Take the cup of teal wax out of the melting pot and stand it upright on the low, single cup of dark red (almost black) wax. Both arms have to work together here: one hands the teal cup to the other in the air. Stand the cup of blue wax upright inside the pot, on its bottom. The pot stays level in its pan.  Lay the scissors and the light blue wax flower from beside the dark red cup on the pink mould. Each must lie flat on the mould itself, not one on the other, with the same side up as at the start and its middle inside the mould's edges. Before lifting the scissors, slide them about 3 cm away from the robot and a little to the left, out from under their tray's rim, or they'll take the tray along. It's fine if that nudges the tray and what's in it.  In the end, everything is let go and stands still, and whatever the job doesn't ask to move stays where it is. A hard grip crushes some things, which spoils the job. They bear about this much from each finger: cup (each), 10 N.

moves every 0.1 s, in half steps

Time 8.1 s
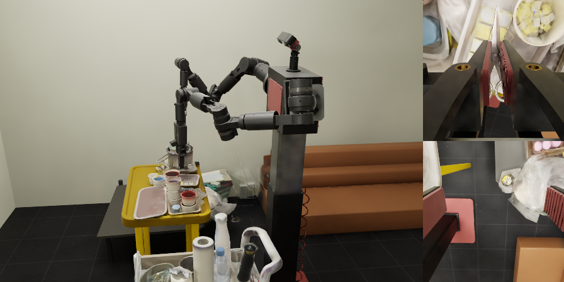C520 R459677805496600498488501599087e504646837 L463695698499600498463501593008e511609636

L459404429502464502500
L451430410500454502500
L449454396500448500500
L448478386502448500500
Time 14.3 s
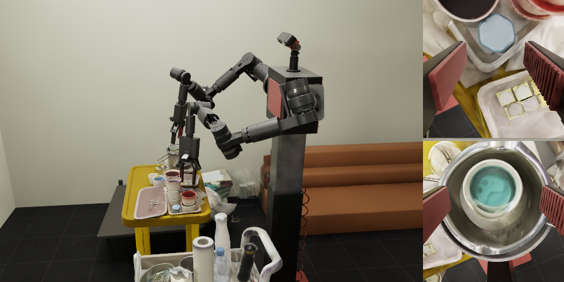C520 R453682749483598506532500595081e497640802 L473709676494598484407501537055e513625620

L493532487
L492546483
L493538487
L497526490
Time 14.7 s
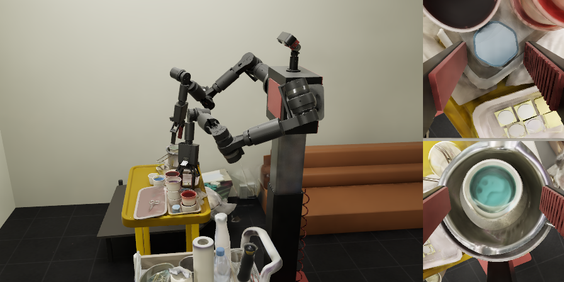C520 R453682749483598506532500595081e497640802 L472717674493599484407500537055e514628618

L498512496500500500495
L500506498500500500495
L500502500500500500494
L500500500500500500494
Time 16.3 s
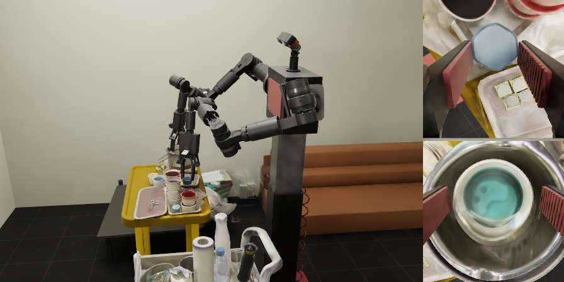C520 R452693749482598506534501594079e500644804 L473702678493598484408500540044e511622621

R498516502500500500495 L471416523500536502500
R500504500502500500495 L459428512502558502500
R500500500500500500495 L449438503502562500500
R500500500500500500495 L444442498502562500500
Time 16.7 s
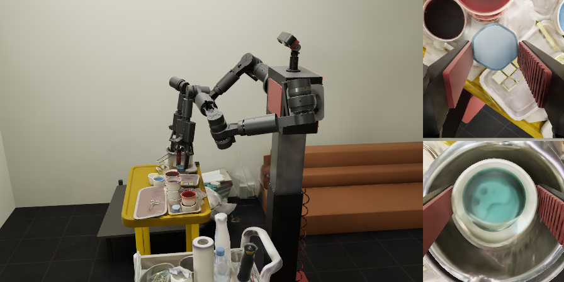C520 R451695750482598506534500594071e500645805 L465688681488599488433501574044e508613620

R500500500500500500495 L438452493502562502500
L433462485502562502500
L417482469500562502500
L404498456500560500500e493492467
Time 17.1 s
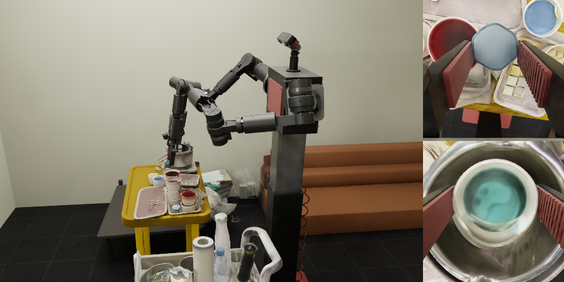C520 R451695750482598506534500594070e500645805 L450682677485599496477500597044e505608615

L403518447502558500500e497504470
L409532448502558500500
L432556455500538500500
L449572464502516500500
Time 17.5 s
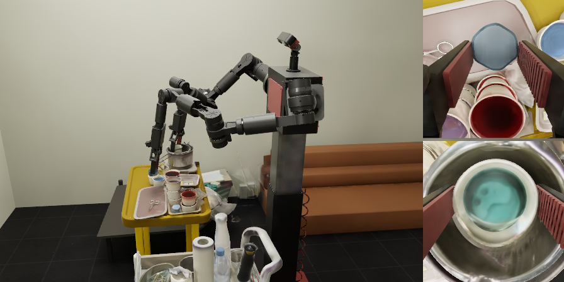C520 R451695750482598506534500594070e500645805 L433690667484599503513499599044e505610611

L472592477500506500500
L486606484
L497588492
L499564492
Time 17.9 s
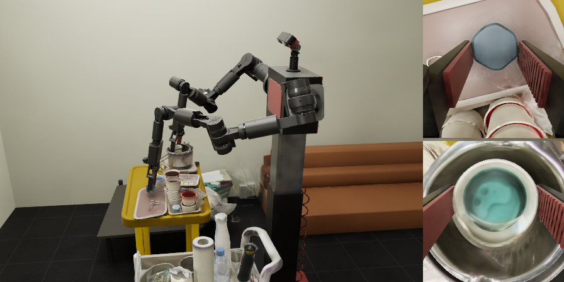C520 R451695750482598506534500594070e500645805 L430708664484599503514499599044e508616613

L498540498
L500528500
L500514500500502500516
L500504500500502500516
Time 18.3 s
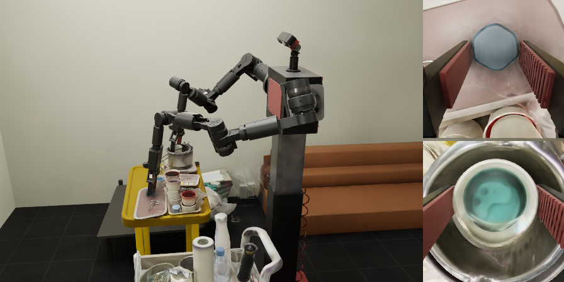C520 R451695750482598506534500594070e500645805 L430713664484599503515499599052e508618614

L500500500500500500512
hold
hold
hold
L502486500
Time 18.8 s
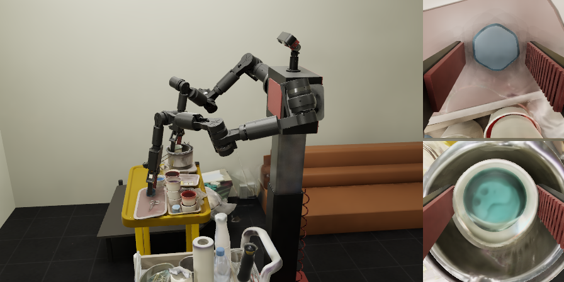C520 R451695750482598506534500594070e500644805 L430713664484599503515500599059e508618613

L504472500
R500486500500500500495 L508440501
R500474500500500500509 L508412499
R500444498 L508388499500500502522
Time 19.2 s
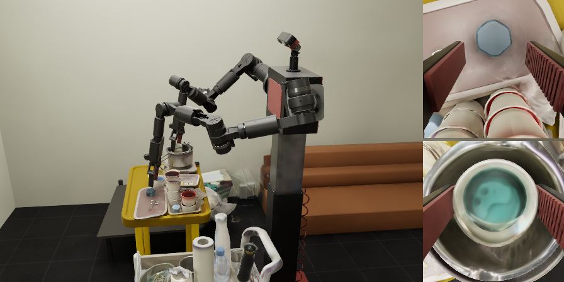C520 R452691750483598507534500594070e499643804 L432700664485599502514500599061e507614609

R502418498 L512376501500500500522
R503418492500476502500 L525388509503502508517
R505430486500452502500 L537406516504502517500
R506446481500446500500 L554436518508508537500
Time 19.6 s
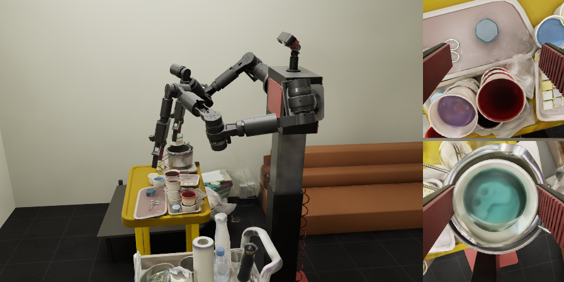C520 R453676748482598502511500599070e494636803 L438679667475597505515498599080e506610600

R507458475500446500500 L564452523512510558500e534570391
R507478452500446500500 L584470527511512564500e548586407
R507494432500446500500 L595476534511512564500
R511504417500442500500 L599482537511512564500
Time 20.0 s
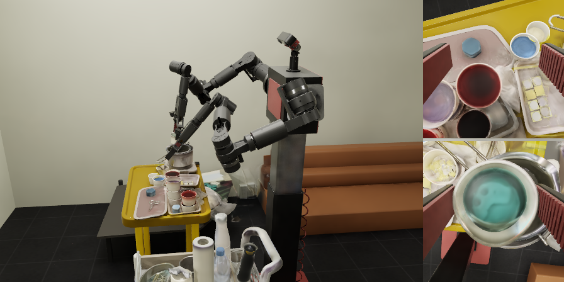C520 R455673737482598495470499595070e491631801 L453671674435575515520497598080e514625584

R512508409500440500500 L598482539511512564500
R510512405500438500500 L589490548512512562500e562596507
R510512405500438498500 L579496555514512562500e568600519
R512510405500438498500 L564510561514510556500
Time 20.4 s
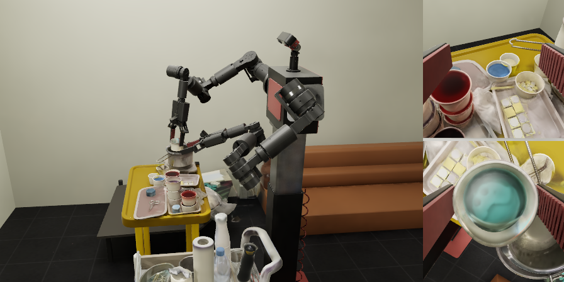C520 R457675718487598488429499571070e490626793 L469667684411536527528498596080e525641584

R512510403500438498500 L550518564513510552500
R511510413500446500500 L523514551508506537500
R510508423498454500500 L506512535504504523500e520526522
R508504447500468498500 L486504521503502510500e511512509
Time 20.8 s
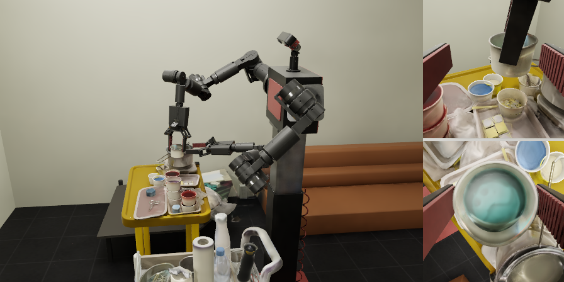C520 R458677701493598484408500539070e491620784 L472669692406513532532500595080e530649590

R504502466500480498500 L476506514
R502500484500490500500 L483502506
R500500496 L494498501
hold
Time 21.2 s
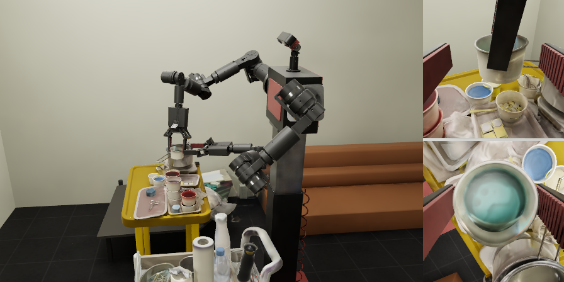C520 R459677698494598484406500533070e491618781 L470670694406512532532500595080e530649590

hold
L491502505
L485502510
L466504520
L449506529
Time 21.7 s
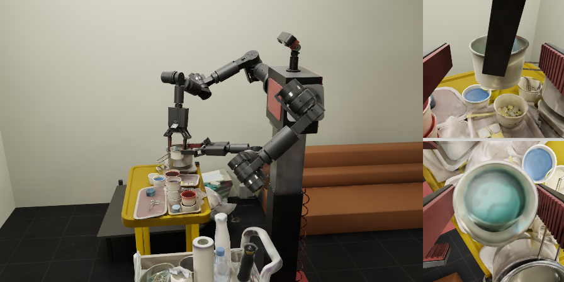C520 R459677698494598484406500533070e491618781 L465671697406513532532500595080e529648592

L445504524
L450502519
L463502512500500500495
L475500509500500500495
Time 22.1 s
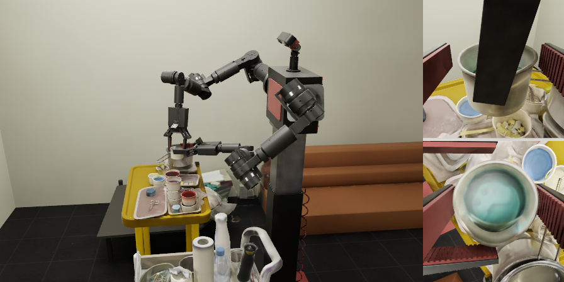C520 R459677698494598484406500533070e491618781 L456672700406513532532500595078e526646594

L487500505500500500495
L496500502500500500495
L500500500500500500495
L500500500500500500495
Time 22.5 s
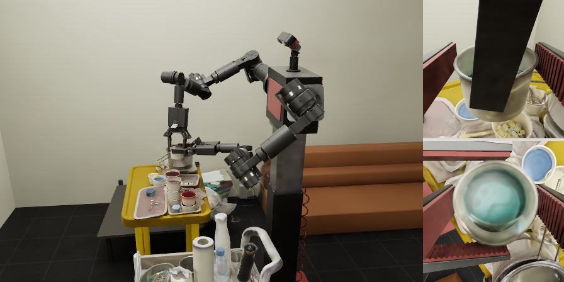C520 R459677698494598483406500533070e491618781 L455672701406513532532500595072e526645595

L500500500500500500495
L500500500500500500495
R500500500500500500514 L498500500500500500495
R502500500500500500510 L498500500500500500509
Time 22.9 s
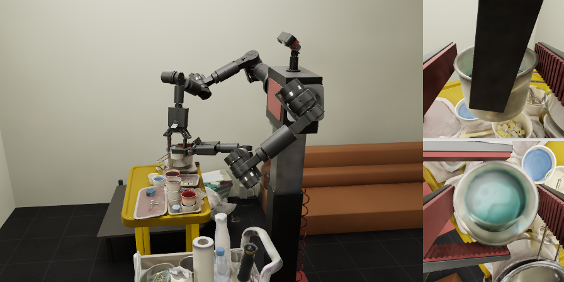C520 R459677698494598483406500533075e491618781 L455672701406513532532500595071e526645595

R500500500500500500507
hold
R502488502
R502474504
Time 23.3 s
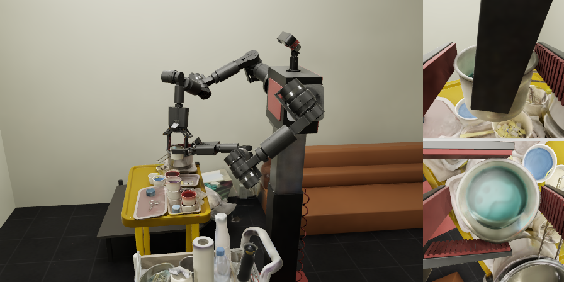C520 R459676699494599484405500533080e491618781 L455672700406513532532500595071e526645595

R498458504
R494450503
R492466499498516502500 L507502489500496500500
R492486499496530504500 L516504480500492500500
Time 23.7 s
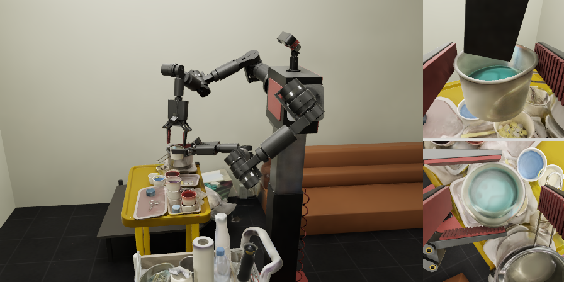C520 R458668699492598483409500541080e490614780 L456672699405512530530500595071e527646595

R490496497495544506500 L535508455500482500500
R486498497495554508500 L549512437500474500500
R485500492495558508500 L565520420500466500500
R485504490495560508500 L574522409500462500500
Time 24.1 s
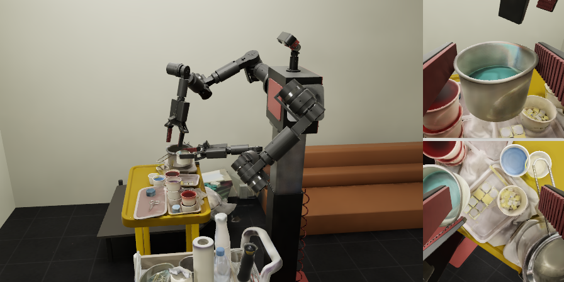C520 R455668698481597485434498575080e493618778 L466674684401511510510500600071e534653599

R483504488495560508500 L561532414500466498500
R483506490495560508500 L543540420500472498500
R483506490493560507500 L516558421498484500500
R485506488493560507500 L496572423
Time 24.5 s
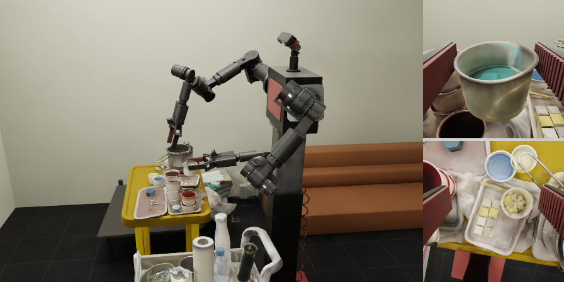C520 R451670697471595493475500597080e497619771 L473683669401512494494499600071e542660599

R485506490495560508500 L485574432
R485508490495560508500 L482570446
R487508491495560508500 L485552468
R489510491495560506500 L490536483
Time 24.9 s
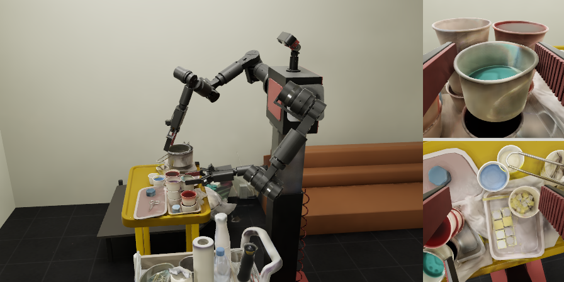C520 R447671695465593504521504598080e503617762 L470695659401512493493500600071e544660591

R489510493495558506500 L497518494
R491510493495556506500 L500506498
R483536492498534504500
R475560493500510502500
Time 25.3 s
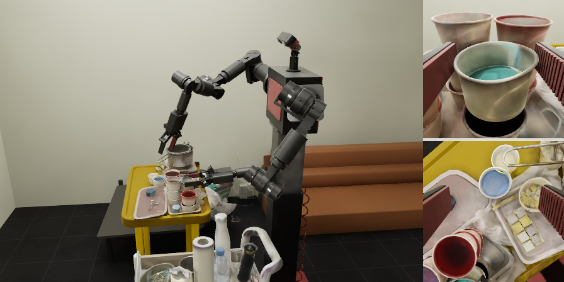C520 R444676693464592512550508586080e508612753 L469697659401512493493501600071e545660591

R476594503
R477616508e504520504
R481616512e504514502
R483602512
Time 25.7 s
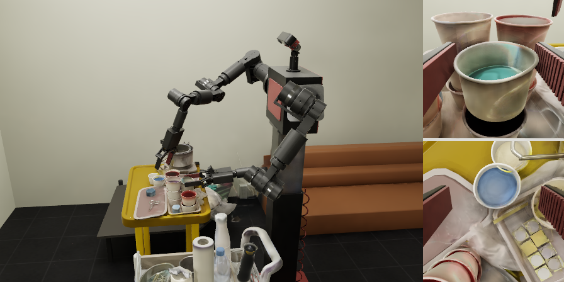C520 R439698694464592512551508586080e509615754 L469697659401512493493501600071e545660591

R489572509
R495546506e507488487
R498520500e505486488
R498504500e505490490
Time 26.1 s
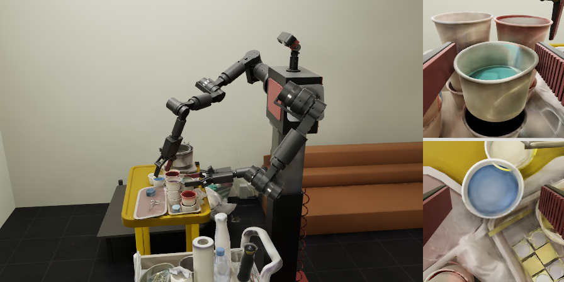C520 R438706695464592513551508586080e509615754 L469697659401512493493501600071e545660591

Re505494492
hold
hold
R492506501502496498500e501482490 L502510500
R486512503504490496500e503472486 L504522500
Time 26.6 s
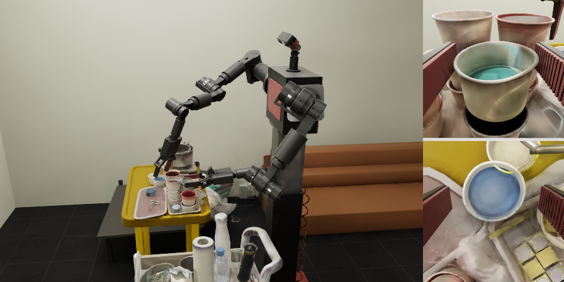C520 R436707696464592513549506587080e510613752 L469698658401512493493501600071e545660591

R482526502504488498500 L504524500
R480542502502488498500 L502522500
R488538503502492498495 L500512500500502500514
R498530504500500498495 L500504500500500500508
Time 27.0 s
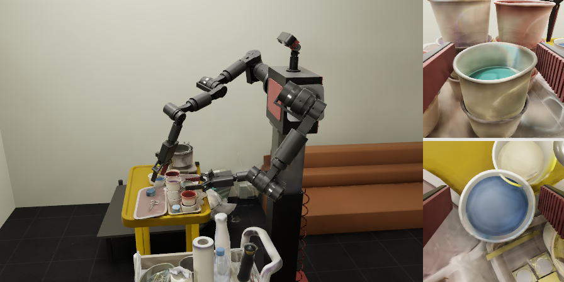C520 R432713696464592512543505590077e511608749 L470701659401512494494501600077e546661592

R500514498500502498495 L500500500500500500505
R502508500502500498495
R502504498502500498495
R502502496500502498495
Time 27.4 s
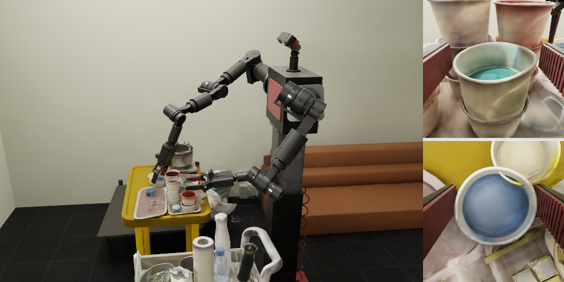C520 R433715697464592512543505590070e512609748 L470701659401511494494501600080e546661592

hold
hold
hold
hold
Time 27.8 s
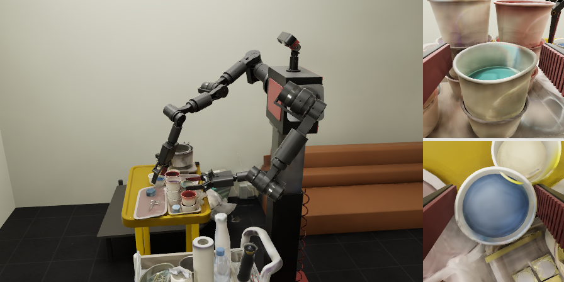C520 R433715696464593512543505590069e513609747 L470701659401511494494501600080e546661592

R500488500500500500495 L502488500
R502474500500500500495 L502474500
R507456495500500500495 L512444499501500490500
R509442487500500502509 L520420498502500482500
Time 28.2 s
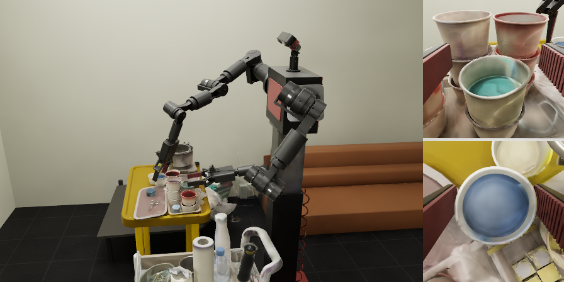C520 R435710695465593513543504590069e513605747 L472694659402516494494502600080e544659590

R521436472 L528410497507500475500
R528436461e523406470 L532410497505500470500
R519420470e523406476 L524434499504500478500
R518414478 L514458499505500486500
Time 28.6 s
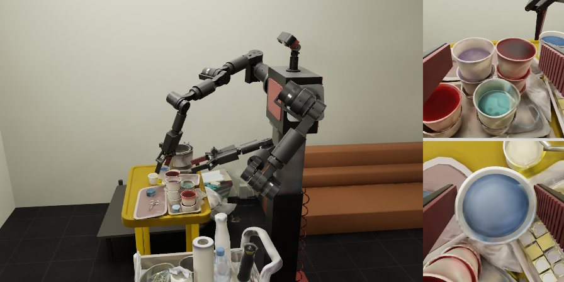C520 R439696689465593512543505590069e515588743 L477679658406533495495501600080e541657587

R509400495 L506482501503500492500
R501392506 L502494500e518512500
R503410526498496500500e538382504 Le522514498
R507436547498494500500e545378509
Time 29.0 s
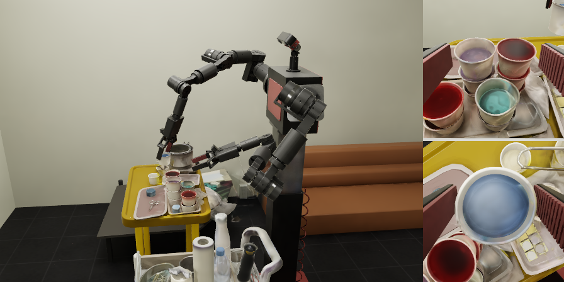C520 R441679693465593511541505591069e519567744 L478677658406535495494500600080e543658587

R503456589500494504500
R517478602500488502500
R526490617500486500500
R525494621500486500500 Le520512500
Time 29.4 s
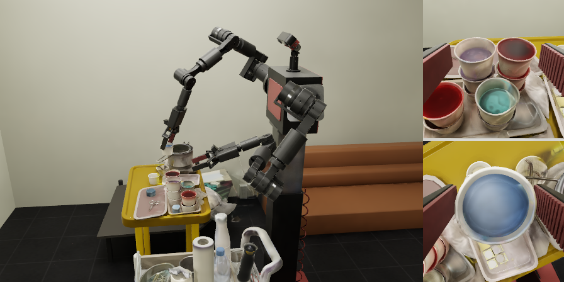C520 R444675714463593508533505594069e526543751 L478677658406535495495500600080e543658587

R527496626500486500500 Le522514500
R527496624500486500500
R526498611500488498500
R523500601498488498500
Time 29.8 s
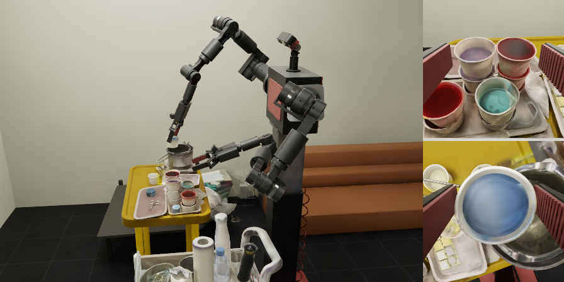C520 R448675739463593504524505597069e525530764 L478677658407535495494500600080e546660587

R516518574498490500500
R513536550498494500500 Le520512500
R510562521 Le522512500
R509580507
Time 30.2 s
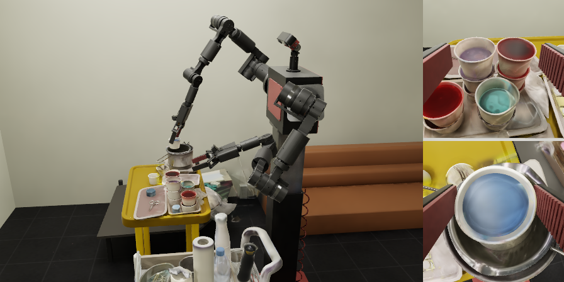C520 R449683749462592502521506598069e520529770 L478677658407535495494500600080e548661587

R508570499
R506552497
R505536494
R505528494 Le520512502
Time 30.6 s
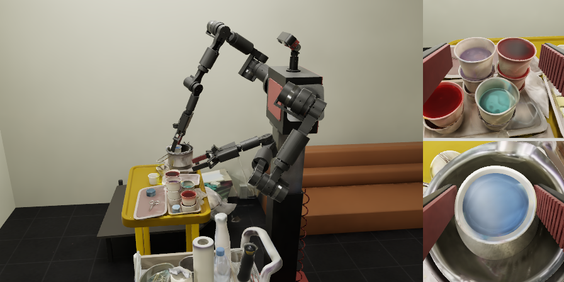C520 R450693749462593502521506598069e516536766 L478677658406535495495500600080e548661586

R505514494500498500514 Le522512500
R505506494502498500506
R505502494
R505500494
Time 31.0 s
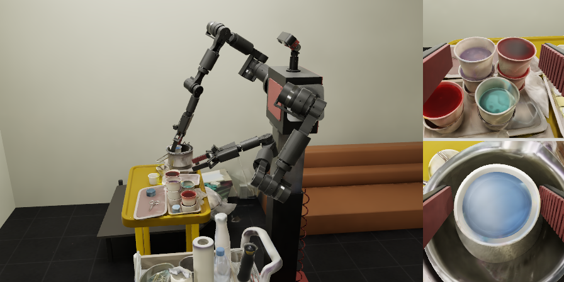C520 R450694749462592503521505598077e516537764 L478677658407535495494500600080e550662586

R503500494
R503502494
R502500496
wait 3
R504490498500500500505
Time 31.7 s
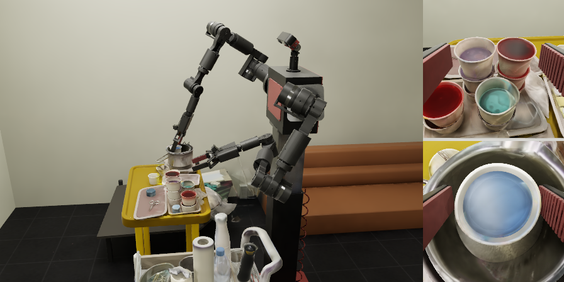C520 R450694749462592503520505598076e516536765 L478677658406535495494500600080e551662586

R508480499500500500505
R516454500498500500505
R526434505
R525424515500500500506
